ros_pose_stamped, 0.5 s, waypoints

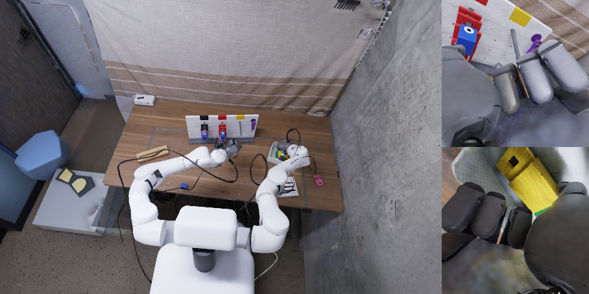R 662 -402 16, -5 0 -100, -99 11 5, 42, tips -25 -138 238, -22 -186 238, -4 -138 138, 19 -142 130, 32 -145 124. L 615 -46 215, 95 26 -18, 19 -92 -33, 54, tips -55 137 231, -52 199 232, -18 138 131, 4 142 127, 23 144 123. Camera -184 -41 1394, 54 2 -84, 7 -100 2
right_pose: {position: {x: 0.6618, y: -0.4023, z: 0.0165}, orientation: {x: 0.668, y: -0.743, z: -0.018, w: 0.018}}
right_gripper: {position: 0.0420}
right_thumb: {thumb_x: -0.0249, thumb_y: -0.1382, thumb_z: 0.2379}
right_index: {index_x: -0.0221, index_y: -0.1863, index_z: 0.2377}
right_middle: {middle_x: -0.0041, middle_y: -0.1380, middle_z: 0.1383}
right_ring: {ring_x: 0.0187, ring_y: -0.1419, ring_z: 0.1300}
right_little: {little_x: 0.0324, little_y: -0.1451, little_z: 0.1240}
left_pose: {position: {x: 0.6151, y: -0.0458, z: 0.2151}, orientation: {x: -0.768, y: 0.029, z: -0.610, w: 0.194}}
left_gripper: {position: 0.0538}
left_thumb: {thumb_x: -0.0545, thumb_y: 0.1365, thumb_z: 0.2312}
left_index: {index_x: -0.0522, index_y: 0.1987, index_z: 0.2318}
left_middle: {middle_x: -0.0184, middle_y: 0.1383, middle_z: 0.1307}
left_ring: {ring_x: 0.0042, ring_y: 0.1423, ring_z: 0.1272}
left_little: {little_x: 0.0225, little_y: 0.1445, little_z: 0.1231}

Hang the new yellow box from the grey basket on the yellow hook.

right_pose: {position: {x: 0.6621, y: -0.4021, z: 0.0163}, orientation: {x: 0.668, y: -0.744, z: -0.016, w: 0.017}}
right_gripper: {position: 0.0000}
left_pose: {position: {x: 0.5950, y: -0.0675, z: 0.2049}, orientation: {x: -0.649, y: 0.084, z: -0.704, w: 0.277}}
left_gripper: {position: 0.0572}
left_thumb: {thumb_x: -0.0544, thumb_y: 0.1368, thumb_z: 0.2312}
left_index: {index_x: -0.0520, index_y: 0.1983, index_z: 0.2317}
left_ring: {ring_x: 0.0042, ring_y: 0.1422, ring_z: 0.1273}
left_little: {little_x: 0.0225, little_y: 0.1446, little_z: 0.1230}
